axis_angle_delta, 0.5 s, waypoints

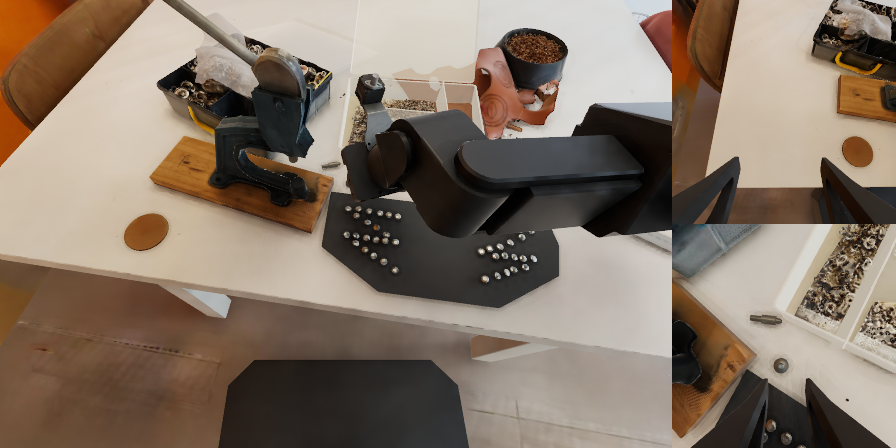R 496 -16 35, 45 28 -84, 37 -92 -11, 29. L 410 450 179, 73 -13 -67, -17 -99 1, 64. Base. Camera 218 23 383, 50 0 -87, 0 -100 0

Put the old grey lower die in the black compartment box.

right position: 0.0 0.0 -0.2; rotation: 0.17 -0.98 -0.05 0.3; gripper: 3.1
left position: 0.0 0.0 -0.1; rotation: -0.82 0.25 0.52 0.7
base: 0.0 0.0 0.0
